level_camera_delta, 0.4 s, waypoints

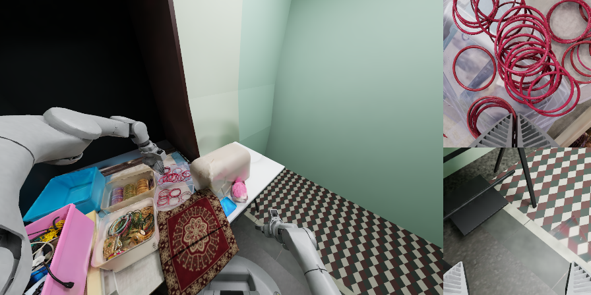R 267 851 377, 2 88 48, 100 -2 -1, 119. L -396 571 586, 5 99 14, -32 14 -94, 2. Base. Camera 651, -1 55 84, 100 2 0

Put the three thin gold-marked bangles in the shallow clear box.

R500500500 L497463501500499500498 B500500500
